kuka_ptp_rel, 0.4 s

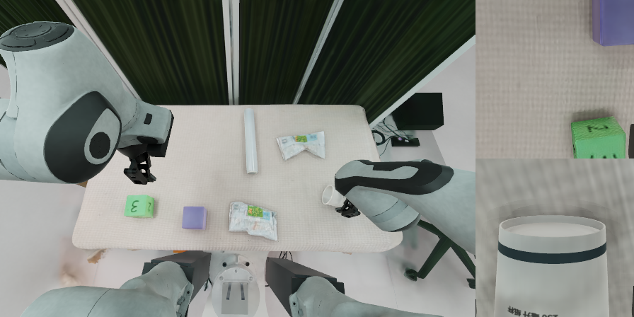R joints 13 2 -25 -163 29 163 18, 336 -335 46, 2 13 -99, -97 23 0, 85. L joints 1 -40 0 -154 -1 112 44, 324 254 298, -4 -1 -100, -100 -4 4, 85. Camera 160 30 766, 38 3 -92, 9 -100 1

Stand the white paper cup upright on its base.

R: PTP_REL {A1 4.89, A2 1.42, A3 0.71, A4 4.67, A5 -44.65, A6 -12.75, A7 43.01}
R: GRIP(84.5)
